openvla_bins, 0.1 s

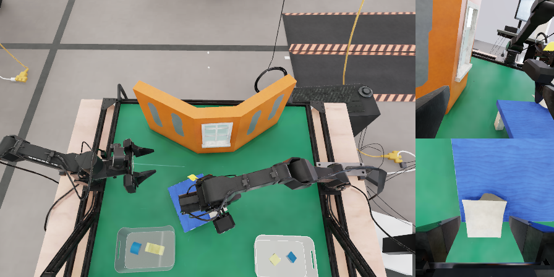R 25 240 923, 4 40 92, -40 -83 38, 67. L -190 77 893, 98 -17 11, 20 77 -61, 80. Camera 1023, -1 -42 -91

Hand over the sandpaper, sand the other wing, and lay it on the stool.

129 127 126 128 128 128 216 128 128 128 128 128 128 255
